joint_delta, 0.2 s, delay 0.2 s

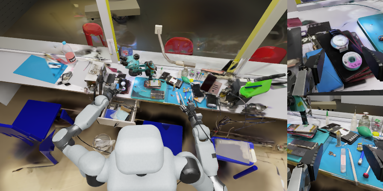R joints -87 56 51 126 40 -30 -3, 506 -333 172, 95 12 -28, 12 -99 1, 63. L joints 10 -43 34 -82 -70 20 -8, 730 193 76, 80 -32 -50, -37 -93 1, 56. Camera -107 -18 1215, 54 0 -84, -3 -100 -2

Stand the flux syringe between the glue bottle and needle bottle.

R623508367432481478603477 L556572463361459508399501
